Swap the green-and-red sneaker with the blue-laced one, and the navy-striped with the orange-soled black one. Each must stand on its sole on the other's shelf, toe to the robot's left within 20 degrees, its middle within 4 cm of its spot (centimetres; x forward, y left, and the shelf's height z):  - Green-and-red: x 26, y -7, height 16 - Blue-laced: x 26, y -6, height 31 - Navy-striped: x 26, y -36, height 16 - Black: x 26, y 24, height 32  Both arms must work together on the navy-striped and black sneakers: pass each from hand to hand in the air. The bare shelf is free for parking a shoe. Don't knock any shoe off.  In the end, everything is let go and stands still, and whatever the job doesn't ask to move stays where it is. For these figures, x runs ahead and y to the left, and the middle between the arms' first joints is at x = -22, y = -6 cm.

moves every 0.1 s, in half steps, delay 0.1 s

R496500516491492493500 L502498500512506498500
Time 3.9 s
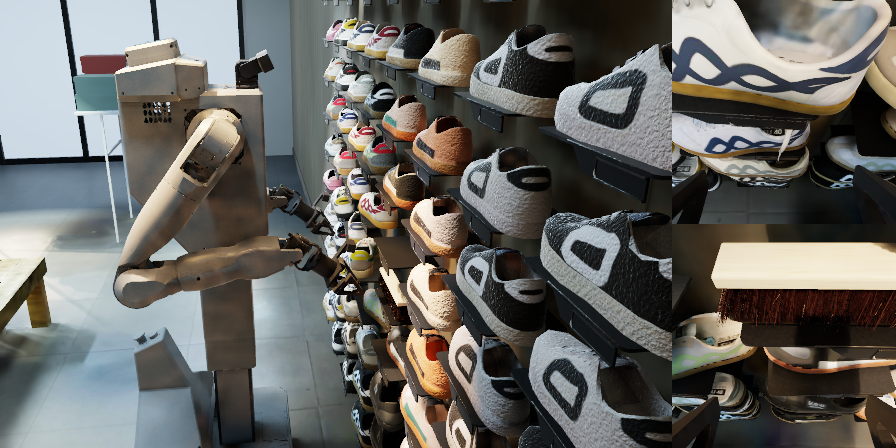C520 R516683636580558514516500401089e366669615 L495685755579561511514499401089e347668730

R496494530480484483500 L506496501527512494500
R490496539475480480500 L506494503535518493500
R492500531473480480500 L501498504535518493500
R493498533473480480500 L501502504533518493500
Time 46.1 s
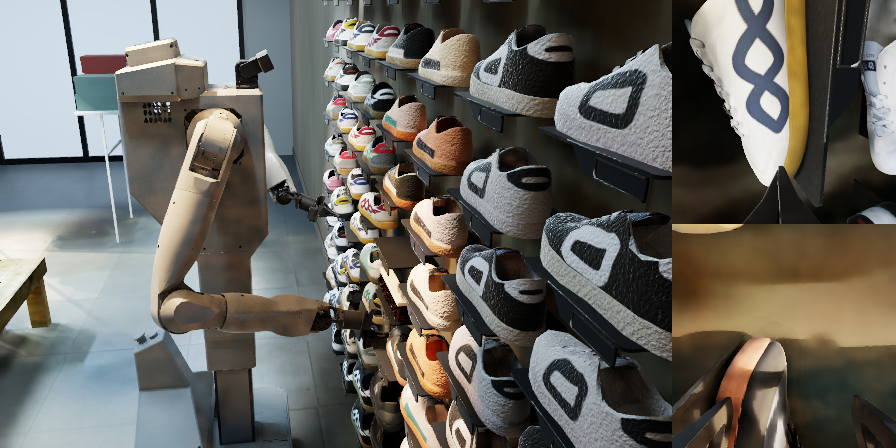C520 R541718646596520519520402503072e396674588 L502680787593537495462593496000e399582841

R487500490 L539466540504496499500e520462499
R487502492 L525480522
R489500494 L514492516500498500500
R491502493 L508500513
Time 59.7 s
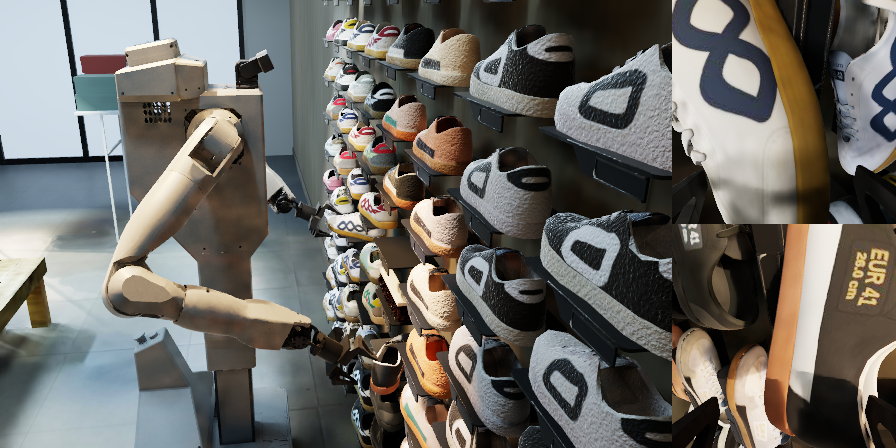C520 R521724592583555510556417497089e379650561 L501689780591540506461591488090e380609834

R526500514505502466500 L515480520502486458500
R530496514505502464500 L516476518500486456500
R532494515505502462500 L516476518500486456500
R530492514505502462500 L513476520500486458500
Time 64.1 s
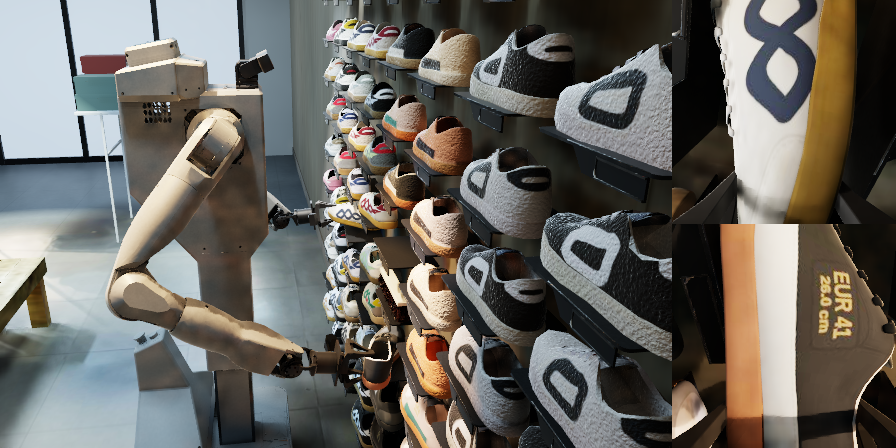C520 R521719594596514523516401493069e377655568 L501676784599490506511598483047e362627820

R444510480497476506490 L457546504500512516490
R440498481500470502490 L457542504498518514490
R450498485498476502490 L466534509502512512490
R460488482495486505490 L470538510504514513490e496468512
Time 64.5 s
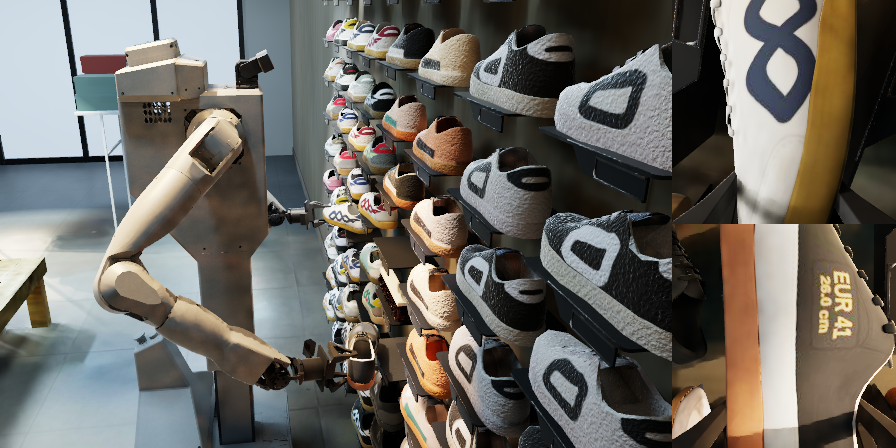C520 R511718591590514541517401497069e375645558 L496677783600492494507598482047e361620823

R466462497499486504490 L469536504500518512490e493472509
R474432510502486500490 L467538501500518512490
R485430506500494502490 L466548499502514514490
R490432513e461474505 L472540496502514512490e492488501
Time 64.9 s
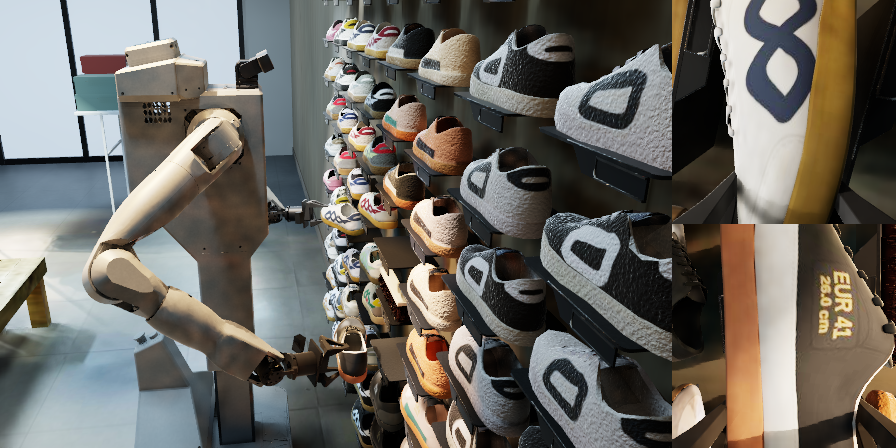C520 R506710590587515548518402500069e373636552 L493677783598492482504598482047e361615826

R490458513e460498525 L481530503501506510490e479504489
R488458510 L480534501501504510490
R486452512503500505490 L475542492500508512490
R490430513e444510551 L475540488500512512490e485504492
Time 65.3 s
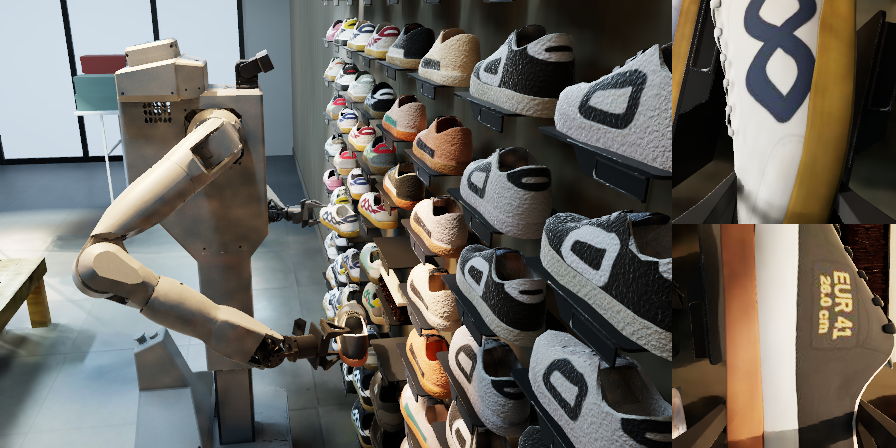C520 R506699592586516548519402500069e367634554 L492677781596492473503598483047e361614825

R495450507e451530564 L482534497501506510490e476510484
R492454511504500501490e453528562 L485532494501500510490
R492442513 L482538483498496512490
R498422512 L486536474500498512490e479524479
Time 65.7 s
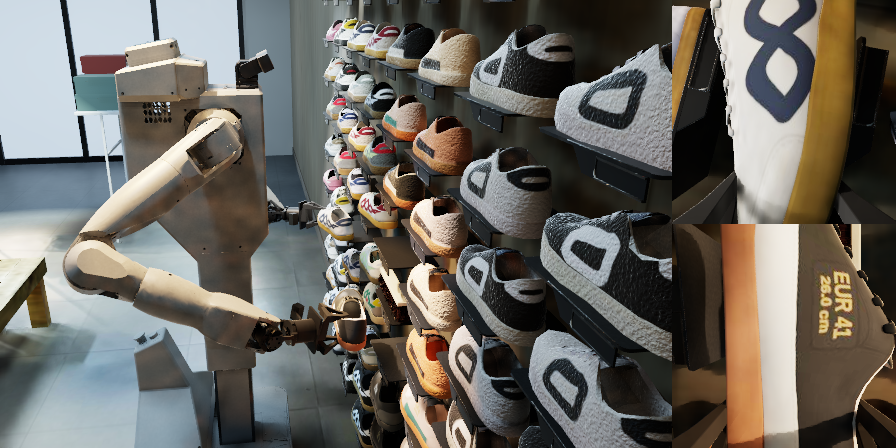C520 R505688594585517549519402500069e359636563 L490678777594493467501599483047e359616824

R497446508e470526554 L490526484501498508490e477524477
R492456511e471528559 L490526482499498508490
R494450511502500502490 L490532474499498510490
R496422514 L493532465501500510490
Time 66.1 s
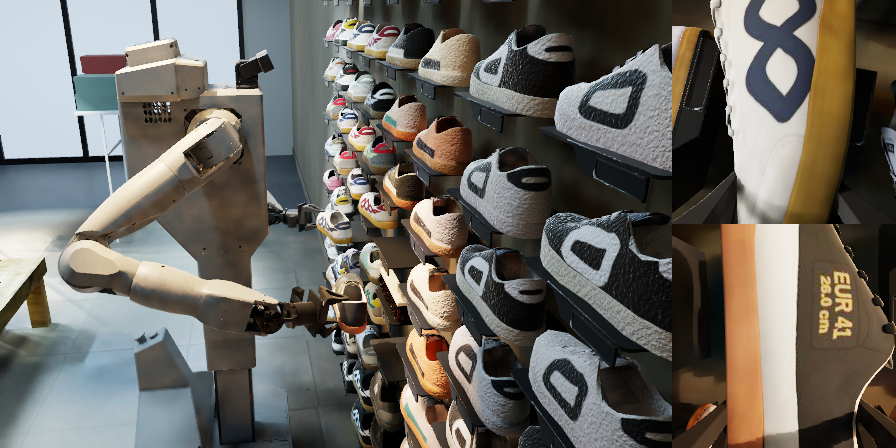C520 R505677595585517550520402500069e354639571 L490679772593493465501599483047e356620821

R499438510e486522540 L493526477499498508490
R494456513e486532553 L495526475499498510490
R497450510 L495530467501498510490
R498422514506500499490 L494530457501500510490
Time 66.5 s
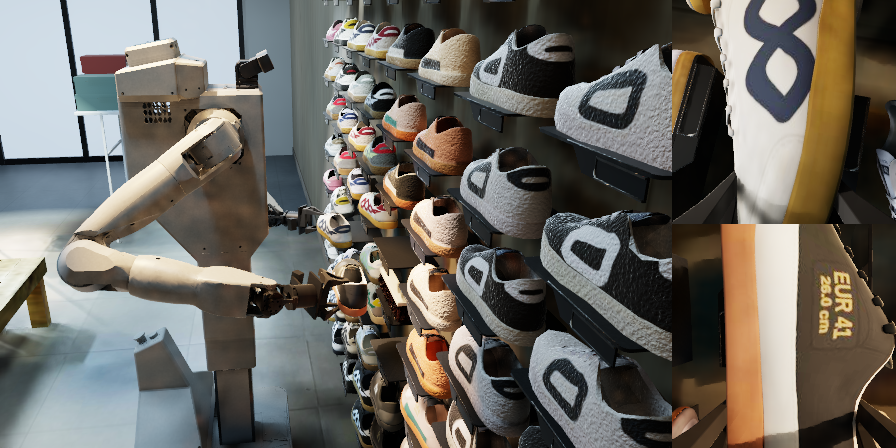C520 R505666597585517550520402501069e352641576 L491680766593494463500599484047e357623820

R500438512e499526534 L494526473499498508490
R496454512e501536547 L496528473499498508490
R499446508502500502490e501536547 L495530465501498510490e508516497
R500418512 L497530453501500510490e513518496
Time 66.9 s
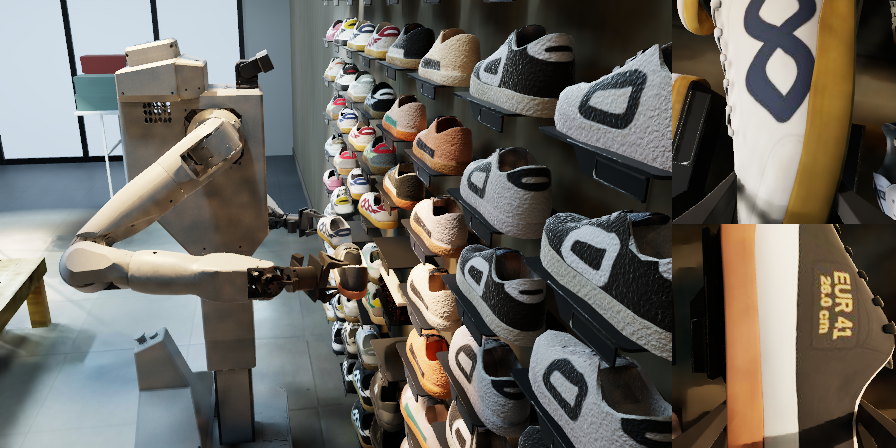C520 R505655598584518551520402501069e351644581 L492680759592493462501599484047e357626818

R500436514 L496526469499500510490
R512454518502502500490e522538527 L497528463501500510490
R526458514501508504490e539560538 L501528454501498508490
R531448510504508499490e544566543 L497528453499498508490
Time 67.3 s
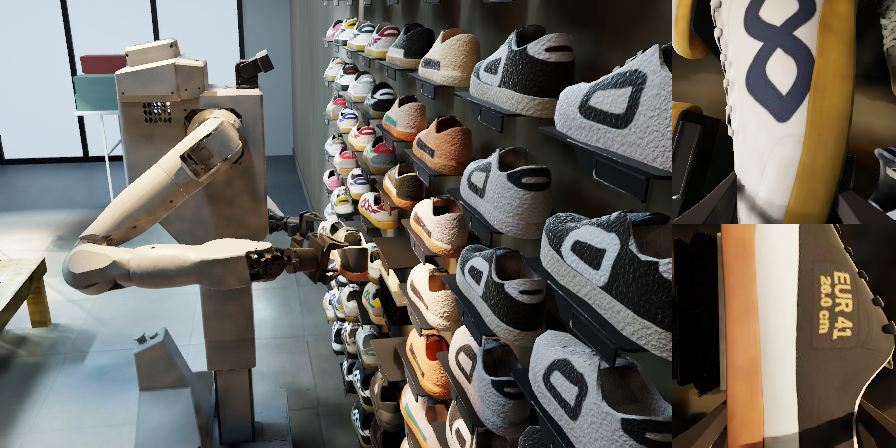C520 R506644601584519551521402502069e353648583 L493680751591494460500599485047e359630817

R548454517507512493490 L495526453497500510490e506524487
R562488517504518499490 L494532455498500512490e508522489
R574500517504524503490e575570539 L501528454501500508490
R572494516504518499490e580564534 L502524444501500506490
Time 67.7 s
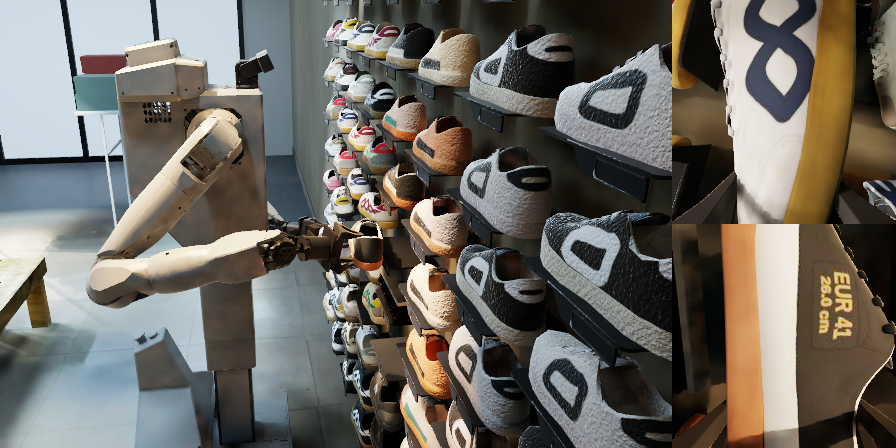C520 R517639603589517543519402499069e364660589 L493682741591494458499599484047e360636813

R577496515504516499490 L500528429499500510490
R549498509504510499490 L497526449497500510490
R520506505 L496524455497500510490
R500512500 L498528457501500510490
